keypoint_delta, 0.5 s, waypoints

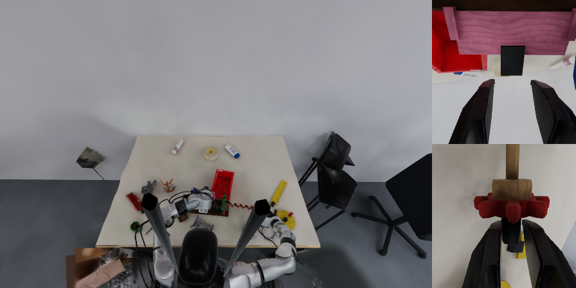R 296 1011 367, -18 58 79, 17 -78 61, 16. L -47 900 440, -2 71 70, -99 -12 9, 33. Camera 1061, 1 76 65, 100 -1 0

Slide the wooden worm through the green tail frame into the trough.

R485496504500488508494513489 L500500500495500500504501499
